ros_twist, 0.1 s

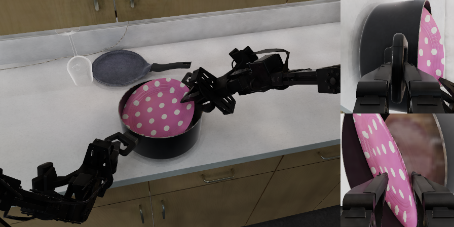R 559 -173 132, 47 55 -69, -28 -64 -71, 26. L 480 39 109, 85 -41 -33, 24 -26 93, 13. Camera 48 7 709, 64 -16 -75, -25 -97 0

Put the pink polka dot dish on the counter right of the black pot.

right_twist: {linear: {x: 0.018, y: -0.021, z: 0.011}, angular: {x: 0.13, y: 0.16, z: 0.02}}
right_gripper: {position: 0.023}
left_twist: {linear: {x: 0.019, y: -0.014, z: 0.051}, angular: {x: 0.13, y: 0.13, z: -0.04}}
left_gripper: {position: 0.000}
